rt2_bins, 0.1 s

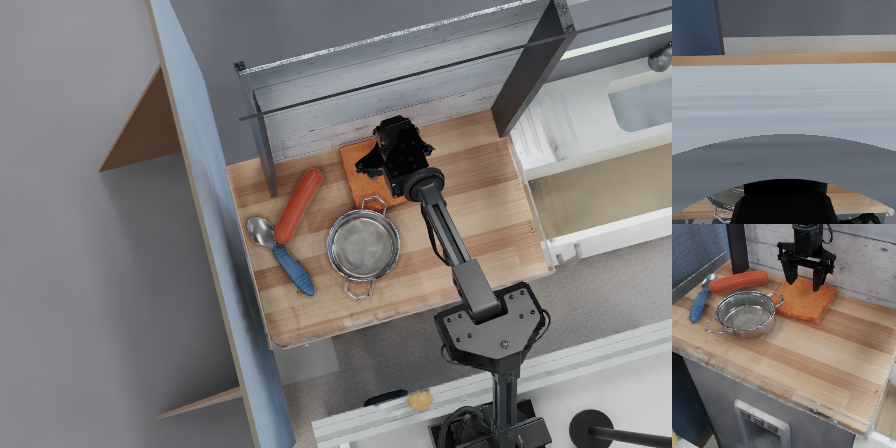R 381 25 54, 2 -2 -100, -4 -100 1, 43. Camera 118 181 1300, 16 -5 -99, -27 -96 0

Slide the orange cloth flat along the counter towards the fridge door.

0 128 128 128 128 128 128 60
